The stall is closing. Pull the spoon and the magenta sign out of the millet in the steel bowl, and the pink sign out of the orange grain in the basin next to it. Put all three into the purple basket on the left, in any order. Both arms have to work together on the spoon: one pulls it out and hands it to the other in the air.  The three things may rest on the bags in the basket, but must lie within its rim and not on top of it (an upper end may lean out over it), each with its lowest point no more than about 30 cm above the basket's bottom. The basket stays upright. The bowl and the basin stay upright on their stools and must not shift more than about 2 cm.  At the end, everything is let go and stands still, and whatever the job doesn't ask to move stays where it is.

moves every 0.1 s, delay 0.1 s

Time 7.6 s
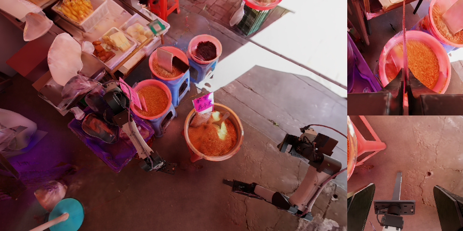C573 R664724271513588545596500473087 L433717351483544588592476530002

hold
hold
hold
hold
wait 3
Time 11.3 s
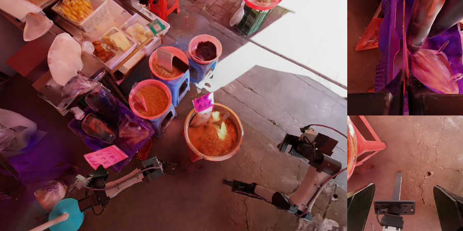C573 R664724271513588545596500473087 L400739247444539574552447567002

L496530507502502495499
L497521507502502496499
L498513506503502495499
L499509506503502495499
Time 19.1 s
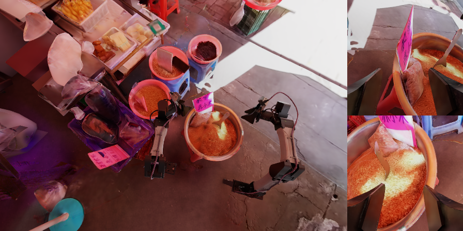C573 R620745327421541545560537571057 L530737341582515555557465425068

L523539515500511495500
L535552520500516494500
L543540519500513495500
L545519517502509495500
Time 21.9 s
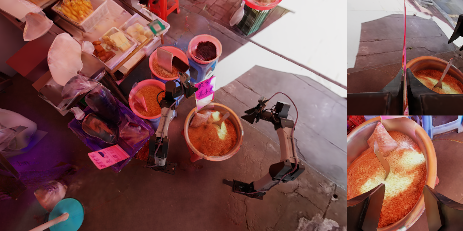C573 R620745327421541545560538571057 L544718362590505543542465416002

L490502496495501502499
L491510496495501502499
L491508496496501502499
L491507497497501502499
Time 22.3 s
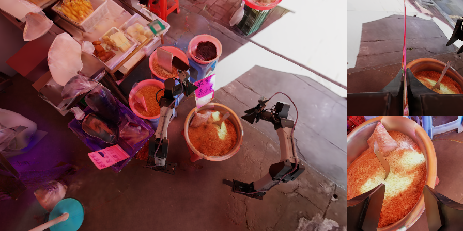C573 R620745327421541545560538571057 L543717362590507543542463417002

L491506497498501502499
L492504497
L496501496
L499499495
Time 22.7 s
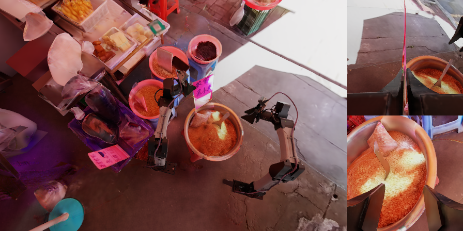C573 R620745327421541545560538571057 L541719362589509544544462419002

L501498495
L501497496
L501497498
L500497498
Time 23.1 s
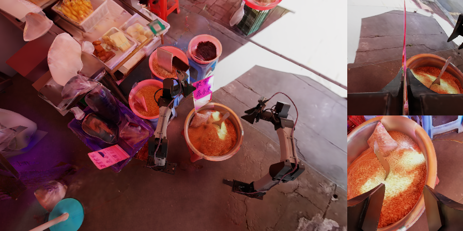C573 R620745327421541545560538571057 L541720361590510542542462418002

L500497499
L500497499
L500497499
L500497499
L500497499
L500497499
L500498499
L500498499
L500498499
L492491493504496501499
L484484486507492503499
L466472474513484506499
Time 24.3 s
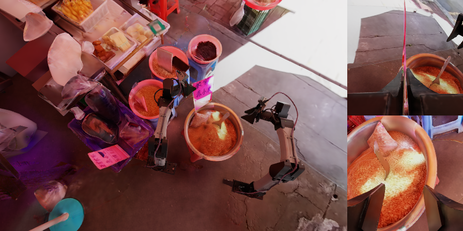C573 R620745327421541545560538571057 L540718359590509542543463417002

L452462467517476508499
L437467468512469508499
L429478473505464507499
L425496481495462504499
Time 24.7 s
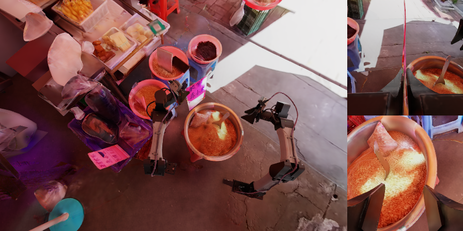C573 R620745327421541545560538571057 L524701345577503564563482425002

L423511485487460501499
L422518483485460497499
L421519478485460494499
L421516471487461490499
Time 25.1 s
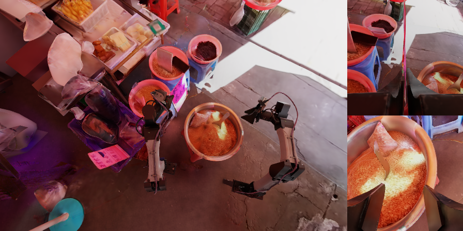C573 R620745327421541545560538571057 L500699337548507588587479455002

L422512467490461488499
L424512463492462486499
L426512461494463484499
L426511460495464483499
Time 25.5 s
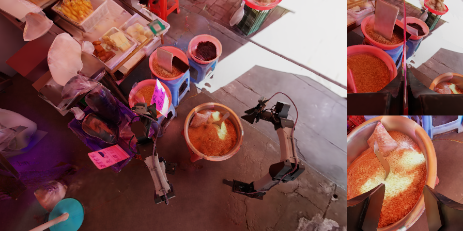C573 R620745327421541545560538571057 L475697324510506599595470492002

L427510459496465482499
L430510459497467481499
L434509459499470481499
L440507456501473482499
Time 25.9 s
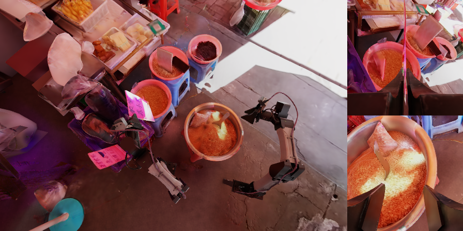C573 R620745327421541545560538571057 L448698309468508594585458533002

L443503454502475485499
L450502449502479488499
L457501447503483490499
L463506444502487492499
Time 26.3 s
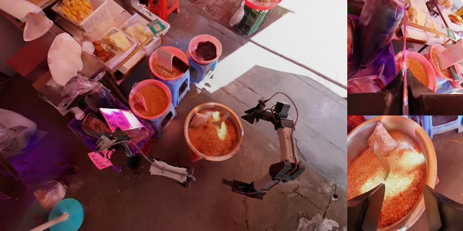C573 R620745327421541545560538571057 L428698289439510579565450557002

L469511443502492493499
L474511442501495496499
L476511441501497498499
L477510441500499500499
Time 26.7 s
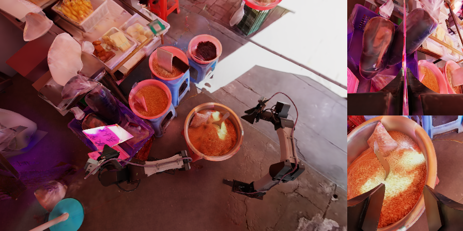C573 R620745327421541545560538571057 L416701266426513566550445567002

L477510441500498501499
L478520449500500500499
L480531456500500499499
R490502498500499500494 L487544478499504499499
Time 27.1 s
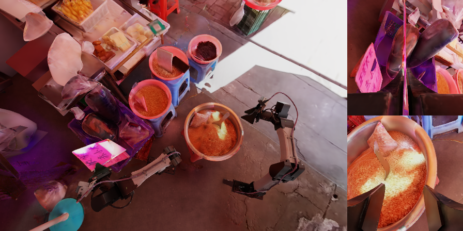C573 R620745327421541545560538571057 L407707245421514560544445571002

R479504496501499500494 L492557493500506498499
R460506493501498500486 L494567504500507497499
R445500491504498499489 L494567505500507498499
R442492498508499499488 L494554507499507500499
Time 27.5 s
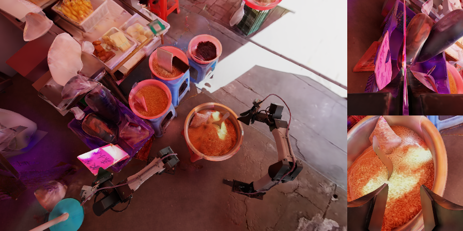C573 R609753323419543540558543570041 L407726244424517562543442569002

R446490506510500499493 L494545507499506500499
R460492517509502500500 L494536506499505501499
R470497523507504500500 L495532506500504500499
R482497521506504500500 L496530505500504499499
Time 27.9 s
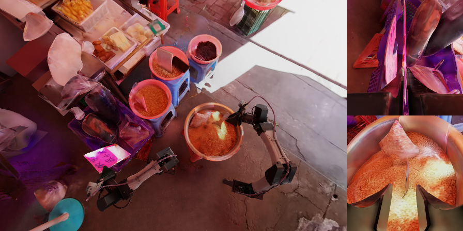C573 R593753323418542540556539574035 L406737245426518564546443569002

R488502518504504500500 L497529505501503499499
R494504514502503500500 L497523504501503498499
R497505511 L498517504501502498499
R498504508 L497510503501502498499
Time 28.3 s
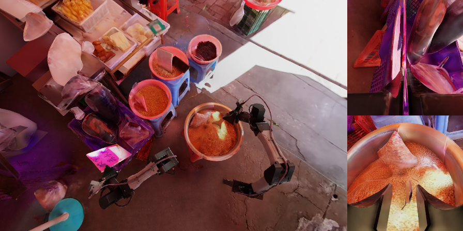C573 R591753326419540543557537573035 L406742246426518565546444568002

R498504507 L498510503
R498504507 L498510504501502498499
R498503506 L498510504501502498499
R498501504 L499510503502502498499
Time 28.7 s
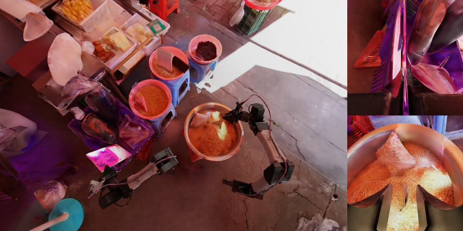C573 R590754327420541543558538572035 L405742246427518566547444568002

R499497503 L500509502
R500495502 L501506502
R500496502 L501502503
R500496501 L501500503
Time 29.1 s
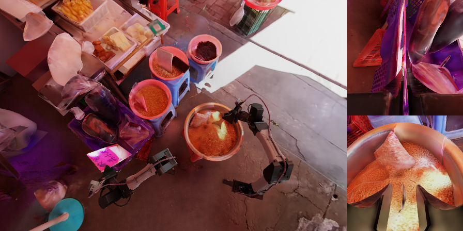C573 R590755327420541543558537572035 L405744246427518566547443568002

R500496501 L501500502
R500498500 L502500501
L502500501
hold
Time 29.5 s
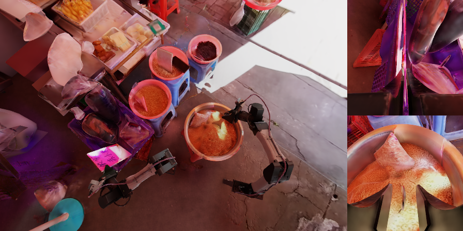C573 R590754328420540544558537573035 L405744246427518566547443567002

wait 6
R500499500500500500465 L501500501501500499517
R500499500500500500465 L501500501501500499517
R500499500500500500483 L501500500500500499514
R503501502
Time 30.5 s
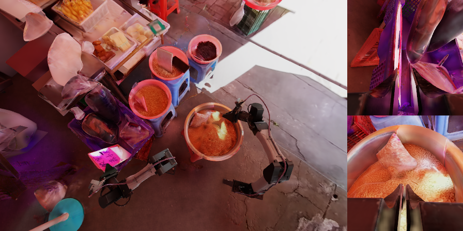C573 R589754327419540543557538573005 L406744247428518568548441566018

R503501502 L498499498
R503501502 L497498497
R503501502 L497498497498499502500
R504492503 L497489489498499502500
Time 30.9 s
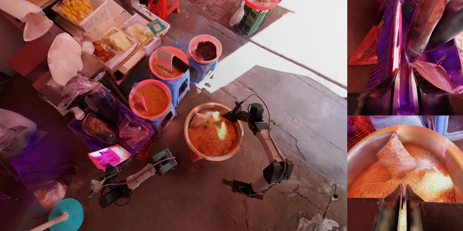C573 R589754327419540543557538573005 L406745247429518568547440565018

R504484503 L497480482498499502500
R505474504 L500466477497499502500
R504470503 L506458476497500503500
R512466496500500504496 L523459506496502503508
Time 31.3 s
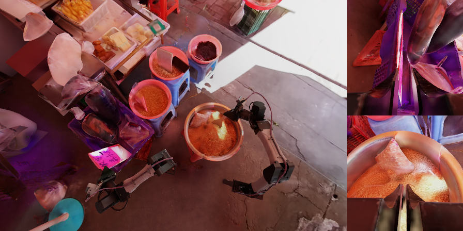C573 R590745330420539546559533574005 L404736241427519566547444568018

R519464491500501507496 L538464535495503502508
R522459485503502509496 L550465557494504502512
R517443480510501510496 L553462564491503504508
R492443473519497504496 L554471560492504499510
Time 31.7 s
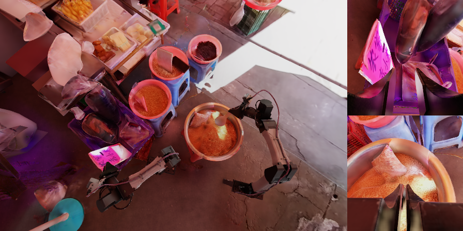C573 R598739332423536552563531571005 L417721255430518569557455569032

R469450472527493497496 L552480553494504494506
R455466476530492490496 L554487546495507487507
R447480480532492485496 L559489543494511485500
R451487485533494483496 L565496539495516481500
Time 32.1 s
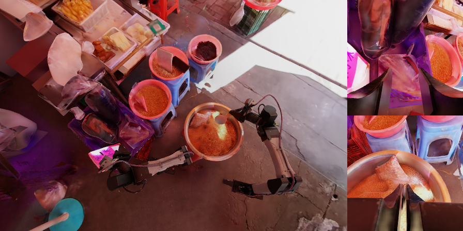C573 R586729324421529554558508581005 L435713274442525578565456562041

R457486488535496482496 L570502537494519479500
R460481490537497482496 L573505535494522478500
R460477490539498482496 L574504534493523479500
R460475490540498483496 L572504531492520478507
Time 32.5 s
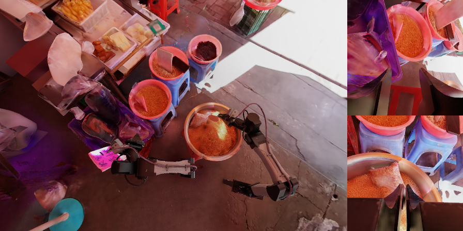C573 R570731319422529556550473583004 L459713289478537590572444541041

R460475490540498483496 L568502530491517479507
R463474492539498484496 L561501528490512479507
R466473493538498485496 L552498531490508481500
R475475496532499488496 L546499534488504481507
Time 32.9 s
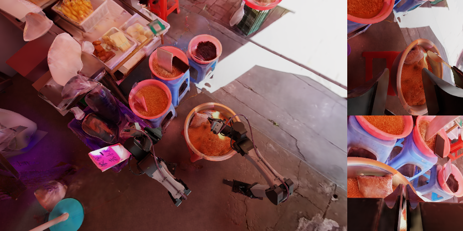C573 R555730315423525559535439571004 L489716297522549584569431523050

R483479498526500491496 L544501539486502480506
R493485501517501495496 L544502541484501480509
R498490502511502499496 L547501540484501480506
R500494501507501501496 L551498537485502480509
